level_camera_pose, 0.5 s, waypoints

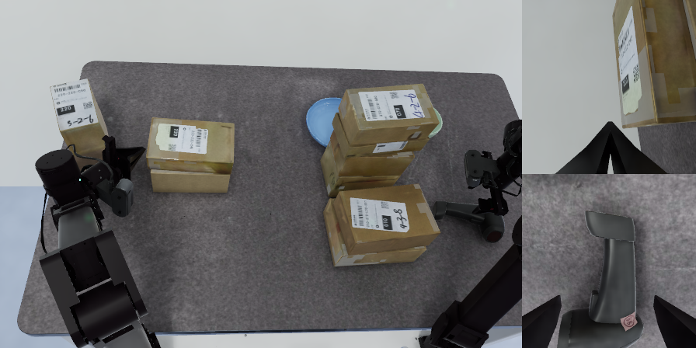R 617 809 489, -1 100 -2, 17 2 99, 72. L -179 725 509, 55 20 81, -10 98 -17, 0. Camera 911, 9 84 54, 99 -11 0
R654702372499600498517502599072 L455681377555520581490598483000

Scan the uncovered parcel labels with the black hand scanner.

R655702374500600499517501598072 L449684380556519581491598484000
